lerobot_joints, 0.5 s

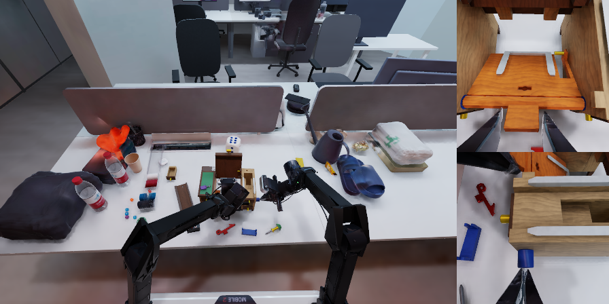R joints 7 112 88 -54 -43 -76, 391 -138 102, 3 70 -72, 100 -5 -1, 0. L joints -46 109 85 -35 -28 -37, 378 17 107, 61 -2 -79, -3 -100 0, 40. Camera -57 29 865, 69 -2 -72, -2 -100 1
{"right_j1.pos": 6.7, "right_j2.pos": 112.5, "right_j3.pos": 87.6, "right_j4.pos": -54.5, "right_j5.pos": -42.8, "right_j6.pos": -76.4, "right_grip.pos": 0, "left_j1.pos": -46.4, "left_j2.pos": 109.2, "left_j3.pos": 84.9, "left_j4.pos": -35.0, "left_j5.pos": -27.8, "left_j6.pos": -36.8, "left_grip.pos": 46}

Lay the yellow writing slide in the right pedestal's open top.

{"right_j1.pos": -0.6, "right_j2.pos": 107.4, "right_j3.pos": 82.5, "right_j4.pos": -50.7, "right_j5.pos": -37.1, "right_j6.pos": -67.7, "right_grip.pos": 17, "left_j1.pos": -46.3, "left_j2.pos": 97.3, "left_j3.pos": 79.5, "left_j4.pos": -36.3, "left_j5.pos": -19.3, "left_j6.pos": -31.6, "left_grip.pos": 45}
